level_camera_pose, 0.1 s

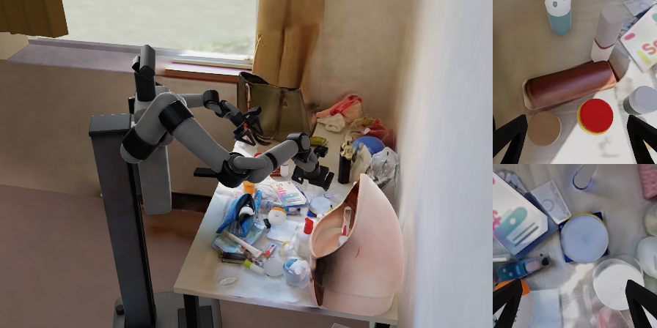R 241 1134 1526, 19 91 37, 90 0 -45, 89. L 44 1169 1899, 69 66 -28, -37 0 -93, 87. Camera 1287, 0 56 83, 100 0 0
R560783631519591537590500455089 L511792725569566472463500407087

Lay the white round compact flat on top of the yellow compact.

done
